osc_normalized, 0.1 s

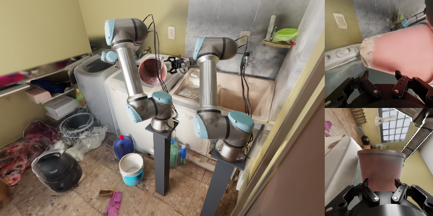R 468 464 1000, -56 81 -16, -7 15 99, 88. L 385 671 969, 69 -57 -45, -67 -74 -9, 87. Camera -656 -177 1442, 71 42 -56, 51 -86 0

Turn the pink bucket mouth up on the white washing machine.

[-0.008, 0.001, -0.001, 0.005, -0.006, 0.003, -1.00, -0.004, -0.003, -0.003, 0.000, 0.000, 0.000, -0.99]
